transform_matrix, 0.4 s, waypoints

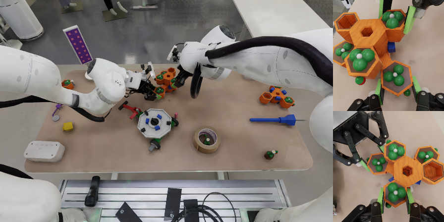R 584 -32 90, 16 48 -86, 94 -33 -1, 41. L 565 61 35, 21 -67 -71, -95 -31 0, 53. Camera -10 -1 721, 56 2 -83, 0 -100 -2
right matrix: 0.288 0.944 0.160 0.584 0.813 -0.330 0.479 -0.032 0.505 -0.008 -0.863 0.090; gripper: 0.041
left matrix: 0.218 -0.952 0.215 0.565 -0.680 -0.306 -0.667 0.061 0.700 -0.001 -0.714 0.035; gripper: 0.053

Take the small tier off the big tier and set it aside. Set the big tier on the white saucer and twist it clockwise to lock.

right matrix: 0.130 0.989 0.071 0.593 0.850 -0.148 0.505 -0.038 0.510 -0.005 -0.860 0.090; gripper: 0.001
left matrix: 0.217 -0.952 0.215 0.565 -0.680 -0.306 -0.666 0.061 0.700 -0.002 -0.714 0.035; gripper: 0.013
